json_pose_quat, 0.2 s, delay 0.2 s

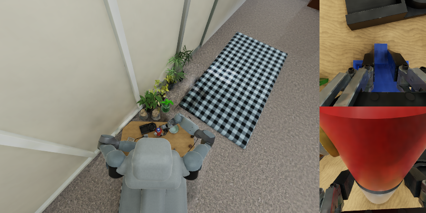R 322 -19 172, -41 69 -60, 86 50 -1, 70. L 289 108 84, 49 9 -87, 18 -98 0, 20. Camera -4 -20 1557, 42 -1 -91, 2 -100 2
{"right": {"position": [0.322, -0.019, 0.172], "rotation": [0.393, -0.447, -0.773, -0.219], "gripper": 0.070}, "left": {"position": [0.289, 0.108, 0.084], "rotation": [0.025, -0.962, -0.089, -0.255], "gripper": 0.020}}

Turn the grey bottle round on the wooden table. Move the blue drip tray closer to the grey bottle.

{"right": {"position": [0.322, -0.016, 0.176], "rotation": [0.395, -0.444, -0.772, -0.225], "gripper": 0.029}, "left": {"position": [0.292, 0.109, 0.084], "rotation": [0.026, -0.962, -0.090, -0.258], "gripper": 0.000}}
